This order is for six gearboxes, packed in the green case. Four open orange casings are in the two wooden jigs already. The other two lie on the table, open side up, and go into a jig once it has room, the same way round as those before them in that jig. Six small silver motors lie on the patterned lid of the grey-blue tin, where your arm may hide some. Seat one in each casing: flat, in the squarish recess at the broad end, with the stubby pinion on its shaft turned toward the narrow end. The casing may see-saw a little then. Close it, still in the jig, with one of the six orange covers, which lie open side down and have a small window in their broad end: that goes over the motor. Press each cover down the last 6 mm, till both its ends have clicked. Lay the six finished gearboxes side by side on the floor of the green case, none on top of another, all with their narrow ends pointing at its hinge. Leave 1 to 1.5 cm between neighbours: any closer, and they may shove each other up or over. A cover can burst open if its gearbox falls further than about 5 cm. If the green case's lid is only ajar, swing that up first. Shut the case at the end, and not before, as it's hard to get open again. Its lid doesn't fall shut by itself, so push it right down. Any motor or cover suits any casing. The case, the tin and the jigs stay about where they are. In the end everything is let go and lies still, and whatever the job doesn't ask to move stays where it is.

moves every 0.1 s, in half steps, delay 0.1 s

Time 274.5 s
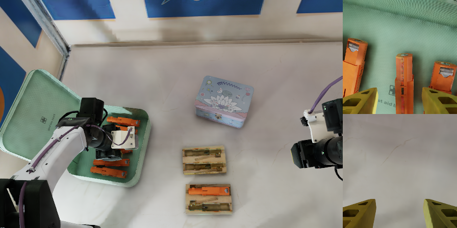C562 R567676304496596528599501512045 L435705326521596516505515401043

L494522498496496506500
L494520500495496506500
L494520500495496506500
L494520502495496506500
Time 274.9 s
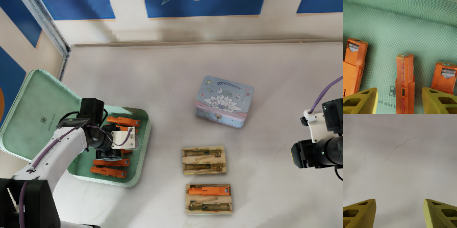C562 R567676304496596528599501512045 L434705326521597516505515401043

L495516506496498504500
L497508508
L497502512
L497500514
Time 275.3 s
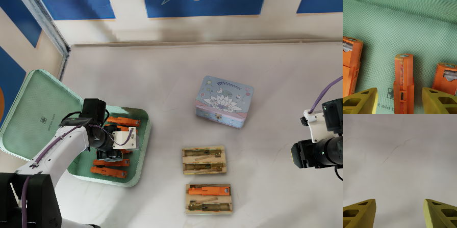C562 R567676304496596528599501512045 L434707326520597514505513401043

L495498518
L496494520
L496488524
L496488526
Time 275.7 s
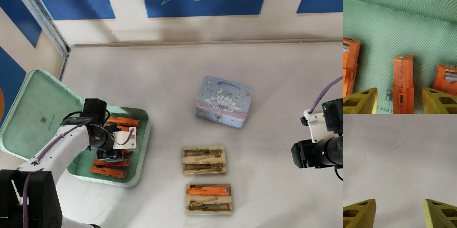C562 R567676304496596528599501512045 L434708326520597513505512401043

L496486526
L494488527
L494488525
L494490523
